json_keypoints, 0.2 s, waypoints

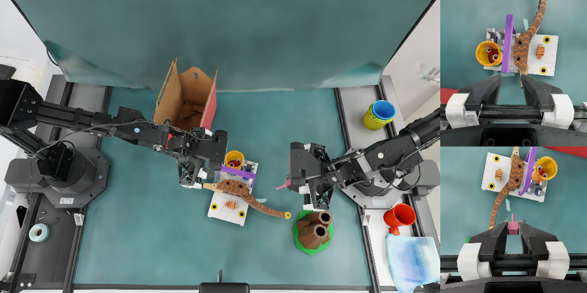R -78 -174 202, 11 48 -87, 99 -5 10, 15. L -23 28 165, 0 -51 -86, -98 17 -10, 29. Camera -304 -1 906, 42 1 -91, 0 -100 -1
{"right": {"points": [-91.2, -231.4, 307.0, -95.3, -173.3, 200.6, -60.4, -175.2, 204.0]}, "left": {"points": [-22.9, 88.4, 268.7, -46.7, 31.8, 162.7, 1.2, 23.3, 167.8]}}

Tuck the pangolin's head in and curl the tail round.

{"right": {"points": [-99.4, -186.0, 311.6, -100.6, -135.7, 202.2, -80.6, -135.6, 203.9]}, "left": {"points": [-25.6, 134.8, 251.6, -55.3, 58.0, 160.1, -1.6, 49.4, 166.3]}}
